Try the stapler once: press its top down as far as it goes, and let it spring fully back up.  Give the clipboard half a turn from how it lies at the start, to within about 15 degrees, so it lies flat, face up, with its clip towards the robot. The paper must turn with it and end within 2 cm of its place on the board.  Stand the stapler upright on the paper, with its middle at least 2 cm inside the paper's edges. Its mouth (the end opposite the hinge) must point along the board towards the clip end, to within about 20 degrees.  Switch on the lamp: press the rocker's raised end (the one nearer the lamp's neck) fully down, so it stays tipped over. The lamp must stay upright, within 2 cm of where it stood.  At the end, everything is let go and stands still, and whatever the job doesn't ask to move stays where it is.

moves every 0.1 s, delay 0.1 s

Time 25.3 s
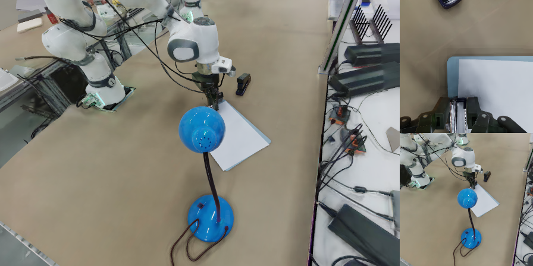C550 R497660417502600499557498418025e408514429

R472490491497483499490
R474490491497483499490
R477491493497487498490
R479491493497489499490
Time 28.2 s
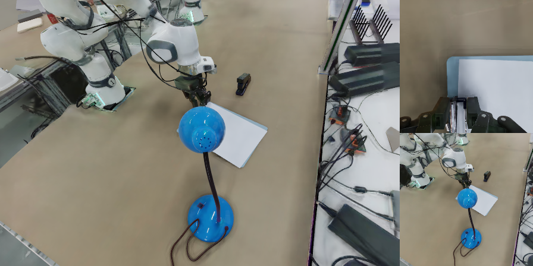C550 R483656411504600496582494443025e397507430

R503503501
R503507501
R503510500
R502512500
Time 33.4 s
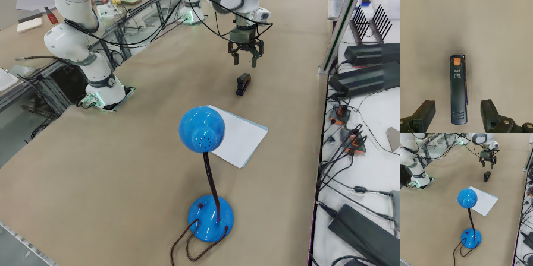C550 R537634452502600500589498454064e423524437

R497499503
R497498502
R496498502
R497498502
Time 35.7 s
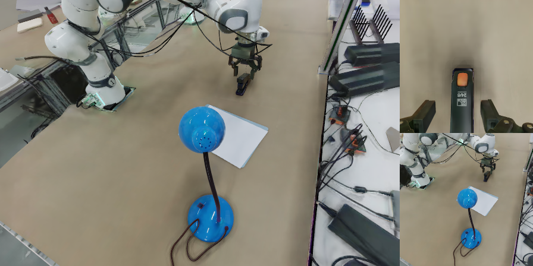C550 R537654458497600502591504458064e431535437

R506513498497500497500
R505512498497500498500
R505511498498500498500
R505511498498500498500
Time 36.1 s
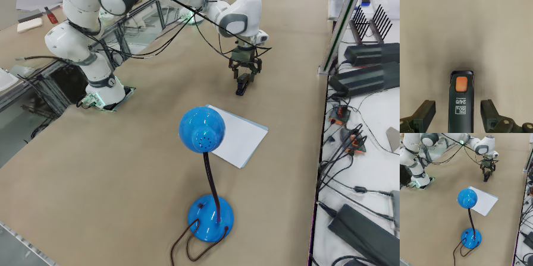C550 R538658459497600502591503458064e433537437

R506510497498500497500
R506508497498500497500
R505505497497500498500
R505503497497500498500
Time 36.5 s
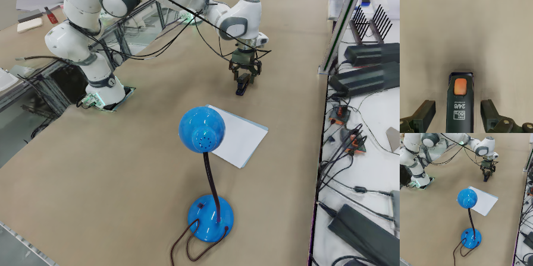C550 R538660459498600502591503458064e433538437

R505501498497500498500
R504501498498501498500
R504501497498501498500
R503501497
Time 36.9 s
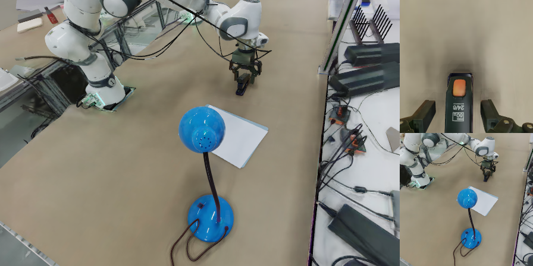C550 R538661459498600502591502458064e434538437

R502500498
hold
hold
hold
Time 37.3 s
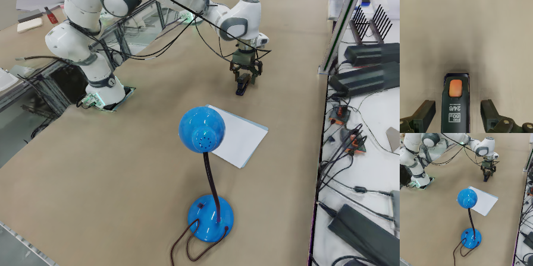C550 R539661458499600501590501457064e434538438

hold
hold
R498499500500500500460
R498499500500500500460
R498499500500500500460
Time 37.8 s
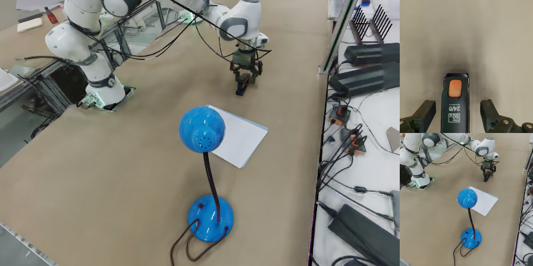C550 R539661458500600501590501457057e434538438

R498499500500500500460
R498499499500500500460
R498499499500500500462
R498499499500500500462
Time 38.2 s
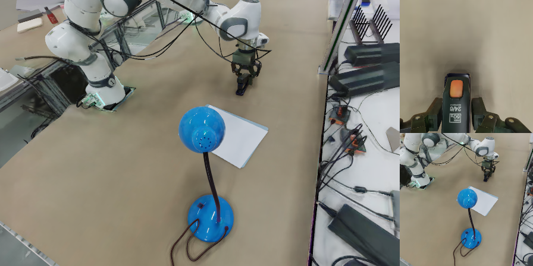C550 R539661458500600501590501457038e434538438

R498499499500500500462
R498499499
R498499499
R498499499
R498499499
R498499499
R498499499
R498499499
R498499499
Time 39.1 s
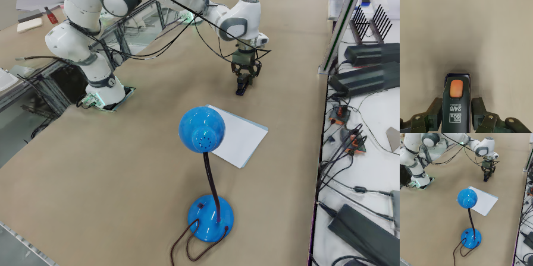C550 R539661458500600501590500457038e434538438

hold
hold
hold
hold
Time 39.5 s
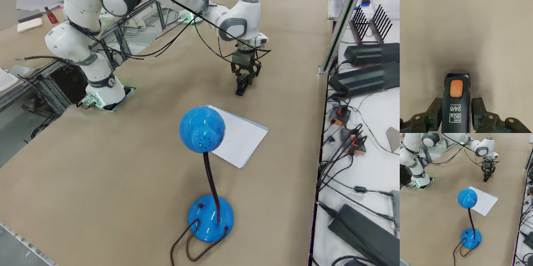C550 R539661458500600501590500457038e433538437

hold
R498485496500503501490
R497472491500506501490
R494465482500512500490
R491462477500517500490
R486470473501522500490
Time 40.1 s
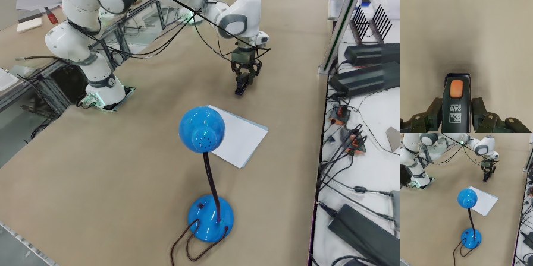C550 R539656453500600499587499451038e431535437

R483479470502525501490
R482487467503527501490
R483491465503528500490
R485493465503528499490
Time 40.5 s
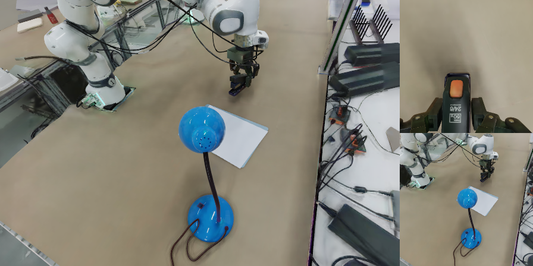C550 R533651441499600498572499431038e426529434

R487492466503528498490
R489492467503528498490
R490491468502529498490
R491491468502529497490
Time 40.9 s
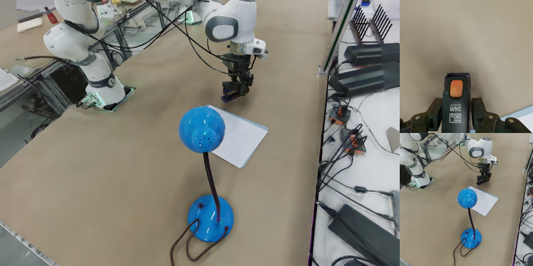C550 R528651427498600498549500413038e423526432

R492492469502528497490
R491493468502528497490
R491493467503528497490
R492494466503528497490
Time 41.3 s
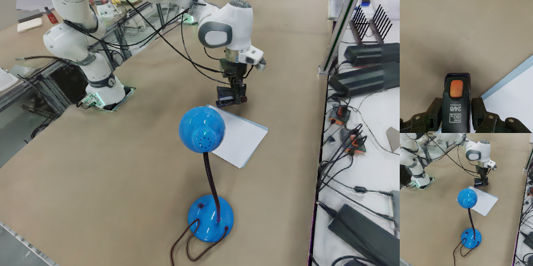C550 R523650415497600498522498402038e420523430

R493495466502528497490
R494496466502528497490
R495497468502528497490
R495497468502528497490
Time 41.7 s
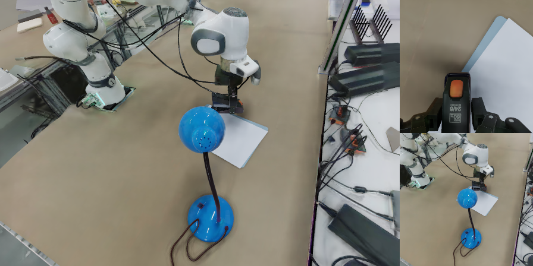C550 R517651401497600498492498400038e418522427

R496497468502528497490
R497498470502526497490
R499499474502523496490
R502499480502519496490
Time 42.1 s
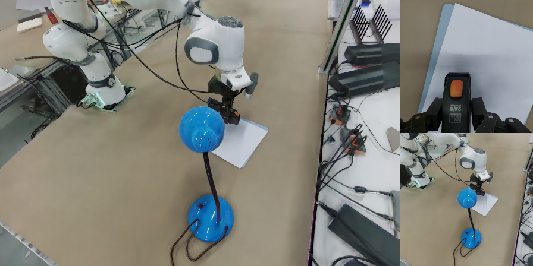C550 R512652389497600499465498407038e417522425

R507499490502513496490
R509500494502510497490
R510501496502508497490
R511502496502507497490
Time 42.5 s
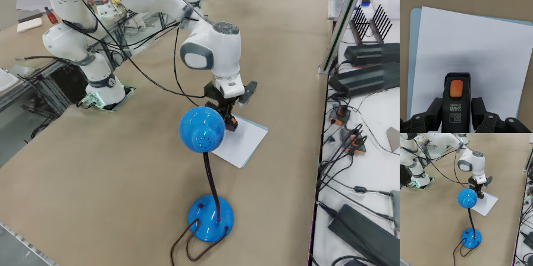C550 R509653383497600499451498413038e416523424

R511503495502506497490
R512504495502506497490
R513505495502505497490
R513506495502505496490
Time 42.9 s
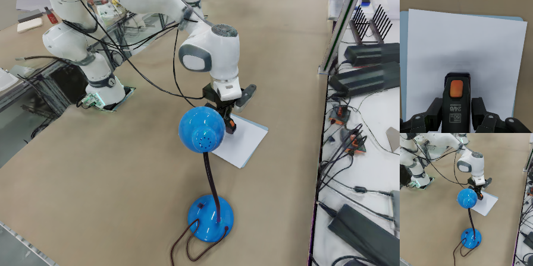C550 R508653381497600499446497416038e416523423

R514507496502505496490
R515506499502503497490
R516506501502502497490
R518504503502501497490
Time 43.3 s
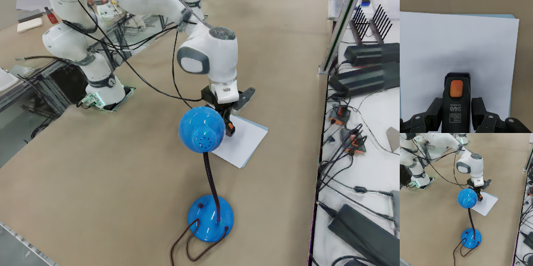C550 R507654379497600499443497418038e416523423

R518504503502501497490
R518503503502500497490
R518503503502500497490
R517503502501500497490
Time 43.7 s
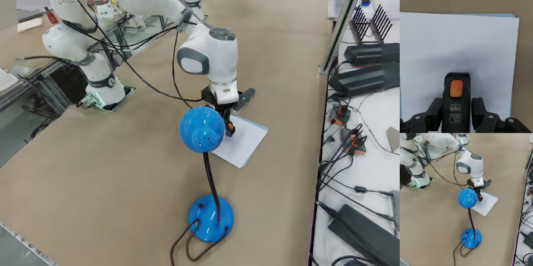C550 R507654379498600499441498419038e416523423

R515503501
R511502500
R506501499
R502500498
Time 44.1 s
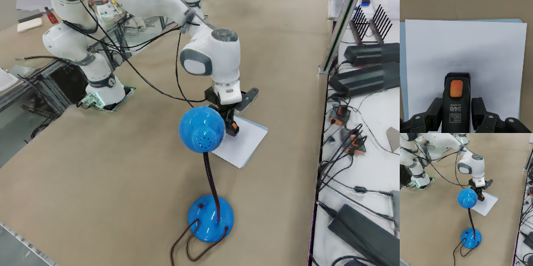C550 R511655380500600500441500419038e417525423

R498499498
R497498499
R497498500
R497498501
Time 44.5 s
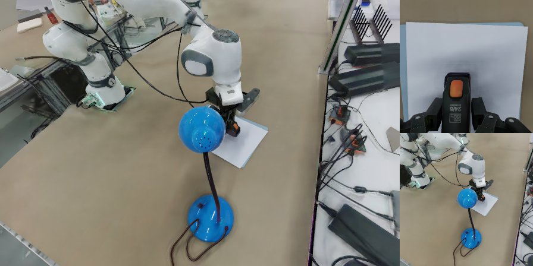C550 R512655379500600500442500419038e418525422

R497498502
R498498502
R497498501
R497498501
R497498501
R497498501
R497502501
R497505501
R497508501
R498510501
R499511501
R500512501
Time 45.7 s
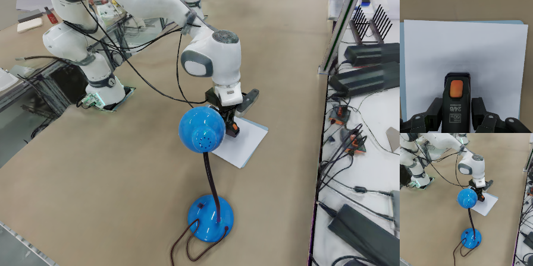C550 R511656379500600500442500419038e418525422

R501513500
R502513500
R503512499
R504511499
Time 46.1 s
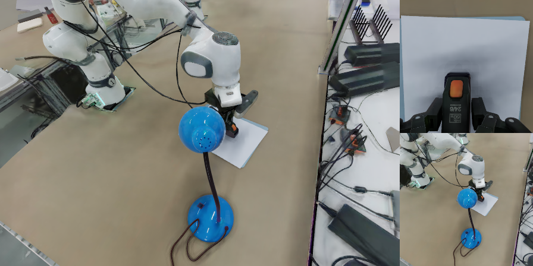C550 R510657380499600500442500419038e418526422

R505509499
R505508499
R505508498
R504507499
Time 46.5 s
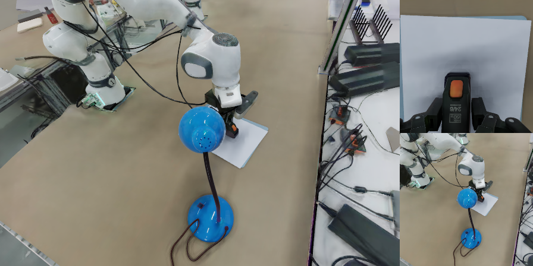C550 R510658380499600500442500419038e418526422

R502506499
R501503499
hold
hold
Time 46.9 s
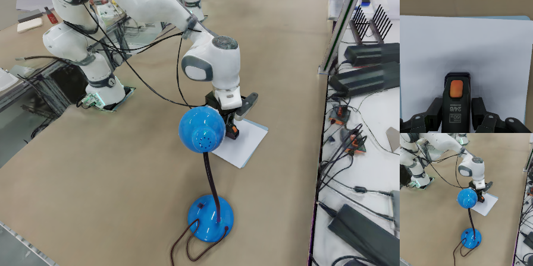C550 R511660380500600500442500419038e419527422

hold
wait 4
R501498499500500500522
R501497499500500500522
R501495499500500500522
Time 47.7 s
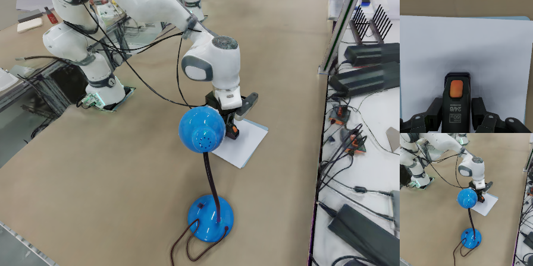C550 R511660380500600500442500419040e419527422

R500493500500500500518
R497482501501500501509
R494471503
R492453504
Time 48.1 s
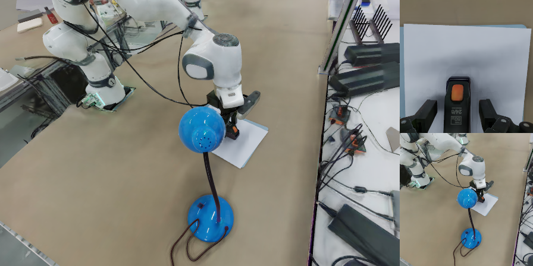C550 R513657378502600499442500419060e419526422

R491439506
R490437507
R490441509
R490462510
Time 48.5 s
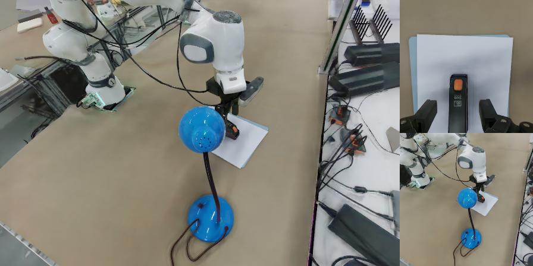C550 R514641377501600498441499419060e415521425

R490482510502499502500
R491498509503499502500
R491505509503499502500
R491506508503499502500
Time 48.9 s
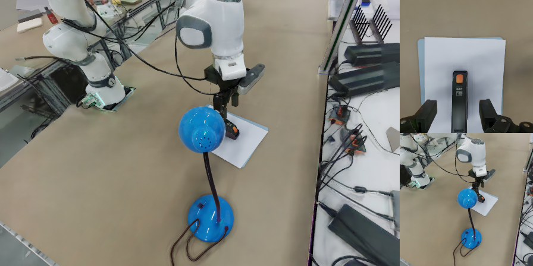C550 R513633377501600498441499419060e412517427

R492506508503499502500
R493505507
R495503505
R497501502
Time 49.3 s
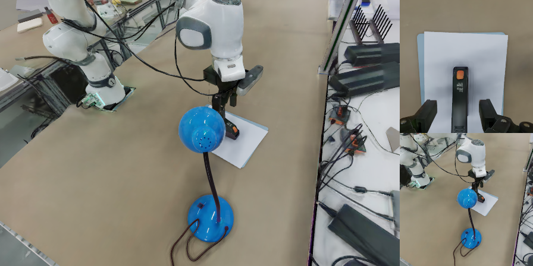C550 R512634379500600500442500419060e412517427

hold
R499498499
R499498499
R500498499
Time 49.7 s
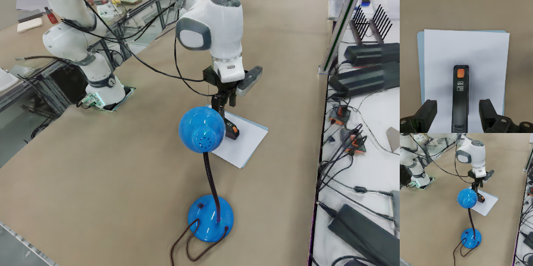C550 R511635379500600501442500419060e412517427

hold
hold
hold
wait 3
R487500495500505497460
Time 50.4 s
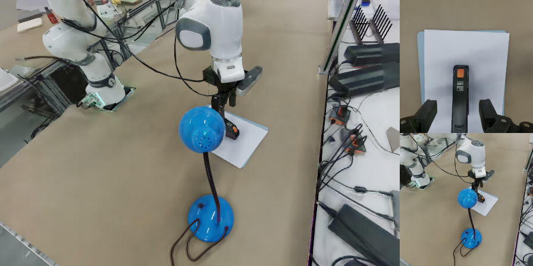C550 R511635379500600501442500419060e411517426

R474501490501510493460
R461503485501515490460
R450504482501518489460
R452503486501516491464
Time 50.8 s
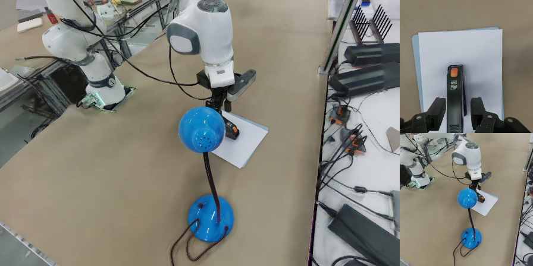C550 R507635376506600503435506425030e407514426

R452502488501516490475
R454501489501516489487
R460502490500514490500
R457502487500515490500
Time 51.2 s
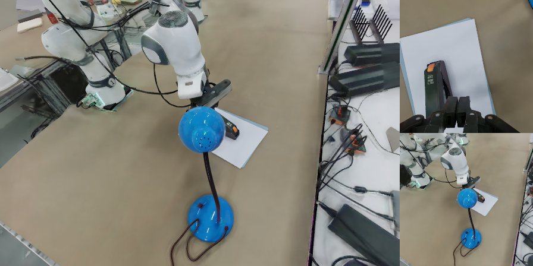C550 R494636371517599504424516437000e398509427

R456502485500517490500
R463501487500514491500
R462501483500516491499
R463501480500518489499
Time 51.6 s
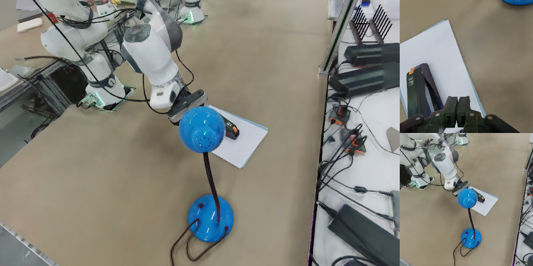C550 R482638366527596503417525450000e392505429

R465501475500521487499
R464502471501522487499
R468502468501522488499
R473501466501522488500
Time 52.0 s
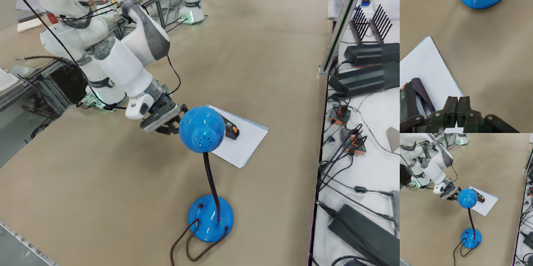C550 R473639359540592499413538470000e388504429

R481501460501521488499
R486503456501521489499
R492505462501516493499
R501508457501515493500
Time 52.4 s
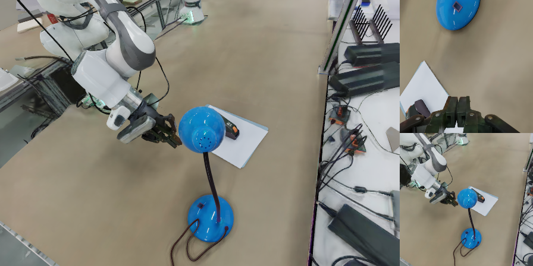C550 R466638349551586492414550490000e386504427

R509511452501515492499
R512514451501515493499
R515517447501515493499
R518518445501515493499
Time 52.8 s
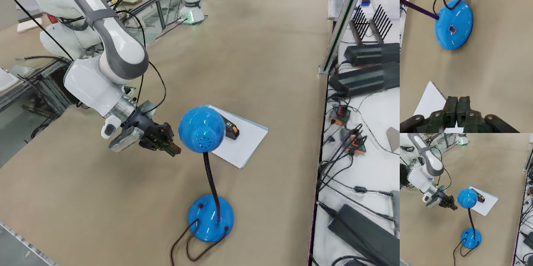C550 R467637339557581486419558504000e386506422

R521517443501515493500
R516516455501511496499
R518516455501511496499
R518516456501512496500
